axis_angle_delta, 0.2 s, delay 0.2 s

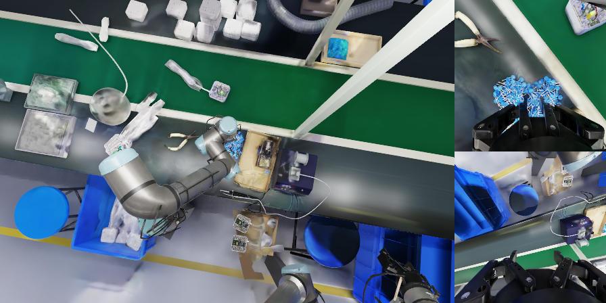R 374 -442 428, 48 1 -87, -1 100 1, 88. L 512 304 42, 0 1 -100, 95 -32 0, 32. Camera 271 163 1338, 14 9 -99, 50 -87 0

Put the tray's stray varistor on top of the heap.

right gripper: 8.8
left position: 0.1 0.0 3.0; rotation: -0.58 -0.79 -0.19 0.1; gripper: 3.2
